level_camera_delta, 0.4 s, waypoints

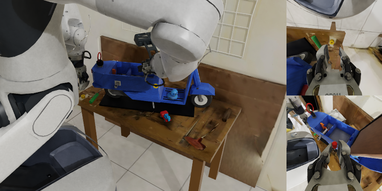R 3 462 898, -35 46 81, 92 0 40, 15. L -291 628 1023, -1 100 -3, -89 0 45, 32. Camera 684, 0 55 84, 100 0 0

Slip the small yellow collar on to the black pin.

R500500500500500500485 L505516497500500500501
